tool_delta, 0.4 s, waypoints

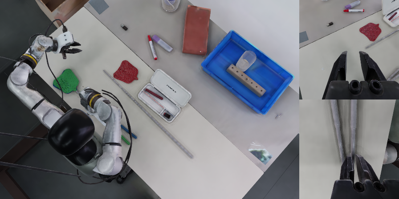R -218 1411 285, 11 99 -11, -70 0 -71, 7. L -300 1276 555, 74 65 20, 26 0 -96, 22. Camera 1431, 1 97 25, 100 -1 0

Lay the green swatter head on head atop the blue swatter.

R500501500499501500515 L500500500500500500501
